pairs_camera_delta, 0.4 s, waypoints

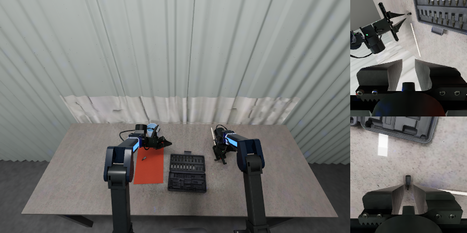R 274 267 1070, 0 67 74, -16 -74 66, 16. L -34 161 946, 86 16 49, -51 33 79, 22. Camera 1016, 0 -67 -74

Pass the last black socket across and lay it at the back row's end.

R: position x=-1 y=+21 z=+22 rotation rx=+0.0 ry=+0.0 rz=+0.2 grip=-1 | L: position x=+0 y=+0 z=+0 rotation rx=+0.1 ry=+0.0 rz=+0.0 grip=+1
